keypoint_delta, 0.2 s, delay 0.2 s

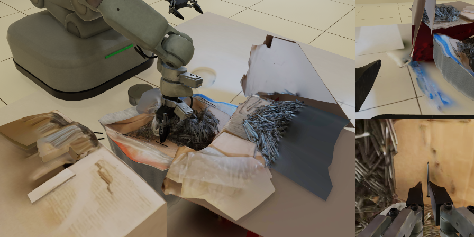R -44 733 766, -17 94 -30, -57 -34 -75, 10. L 68 532 1286, 59 26 -76, -79 -2 -62, 101. Camera 927, 0 64 77, 100 -1 0

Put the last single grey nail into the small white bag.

R498507496501502501497498495
